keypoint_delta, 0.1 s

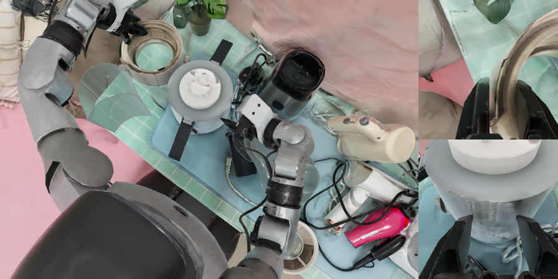R 48 656 186, -71 53 47, 56 1 83, 41. L -161 656 396, 46 86 22, 50 -5 -86, 19. Camera 765, 0 98 19, 100 0 0

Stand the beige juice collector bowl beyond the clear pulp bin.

R500500500502500504497500496 L498534500489501519508499487
